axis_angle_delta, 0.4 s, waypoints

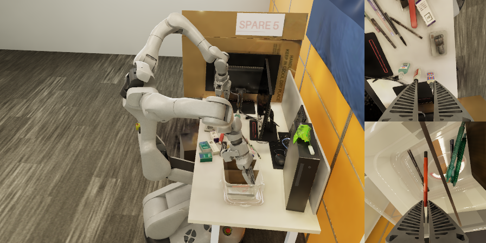R 206 -332 91, 31 -31 -90, 63 78 -5, 8. L 252 319 195, 18 29 -94, -86 52 -1, 37. Base. Camera -364 -1379 1245, 17 81 -56, 98 -20 0

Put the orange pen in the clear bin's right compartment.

right position: -0.2 0.0 -0.2; rotation: -0.39 0.68 0.62 0.4; gripper: 0.0
left position: 0.0 0.0 0.0; rotation: -0.65 -0.46 0.61 0.1; gripper: 3.8
base: 0.0 0.0 0.0
